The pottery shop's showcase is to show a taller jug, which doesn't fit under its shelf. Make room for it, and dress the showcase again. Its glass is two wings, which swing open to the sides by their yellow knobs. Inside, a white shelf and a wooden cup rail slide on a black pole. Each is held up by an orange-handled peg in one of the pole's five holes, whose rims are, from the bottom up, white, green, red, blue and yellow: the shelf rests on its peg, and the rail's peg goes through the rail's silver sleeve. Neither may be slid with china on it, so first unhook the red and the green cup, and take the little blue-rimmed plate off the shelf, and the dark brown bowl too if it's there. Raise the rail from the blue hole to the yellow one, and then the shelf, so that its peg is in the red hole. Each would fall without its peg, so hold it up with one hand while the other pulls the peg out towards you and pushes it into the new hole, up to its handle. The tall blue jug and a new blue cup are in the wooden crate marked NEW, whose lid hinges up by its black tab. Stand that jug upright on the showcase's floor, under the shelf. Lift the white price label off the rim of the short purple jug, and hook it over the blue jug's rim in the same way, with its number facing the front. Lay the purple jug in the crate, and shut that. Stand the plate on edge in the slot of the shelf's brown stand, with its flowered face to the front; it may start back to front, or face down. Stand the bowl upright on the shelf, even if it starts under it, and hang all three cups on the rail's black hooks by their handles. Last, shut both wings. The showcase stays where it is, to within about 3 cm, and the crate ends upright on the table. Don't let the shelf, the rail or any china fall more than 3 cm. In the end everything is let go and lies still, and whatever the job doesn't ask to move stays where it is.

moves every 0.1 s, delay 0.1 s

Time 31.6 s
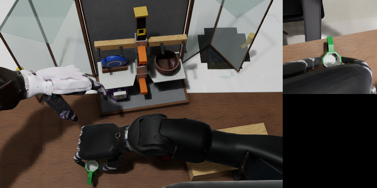C562 R474703305484592465402490517033e565662300 L475671331534587464580493559068e408653277

R485508495504498498490e484493502
R487506497503499499490e487491503
R492506499
R496506500
R499507500
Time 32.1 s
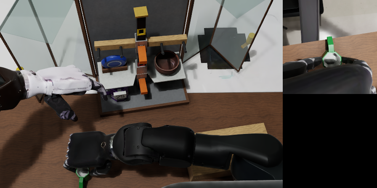C562 R470707304487594468402491515033e560661300 L475671331534587464581493559068e408653277

R498507500
R498508499
R498507499
R499504499e499497502
R500503499e499496502
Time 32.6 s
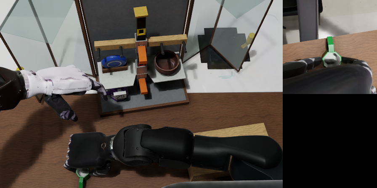C562 R469709304485594468402490516033e559662299 L475671331534587464581493559068e408653277

R501503500500499499530
R501503499500500499530
R501503500500500500516
R499500500500500500505
hold
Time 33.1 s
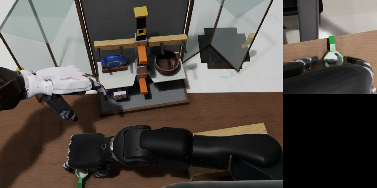C562 R469710304486594468402491516051e560660300 L475671331534587464581493559068e408653277

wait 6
R502488504 L506501500506500505500
R505476509 L513502501512500510500
R517473510502504502500 L518501499514502511500
R529477512504509504500 L519500499513503511500
R530486508503509503500 L516500500510503508500
